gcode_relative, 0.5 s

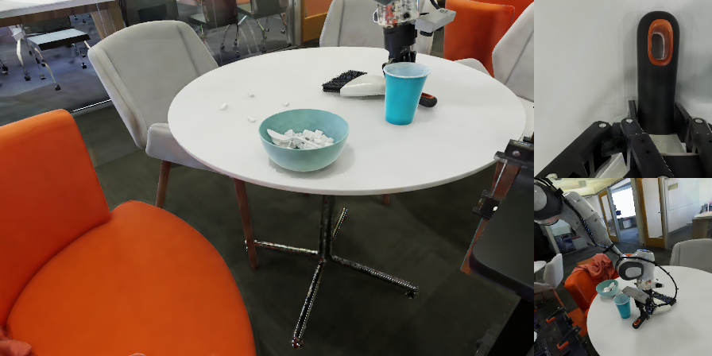R 513 -236 20, -21 1 -98, -1 100 1, 36. Camera 175 601 372, 58 -57 -58, -73 -68 -7

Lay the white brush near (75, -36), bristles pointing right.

G91 G1 X39.7 Y-12.3 Z31.6 A-0.2 B0.2 C-20.5 S0.0
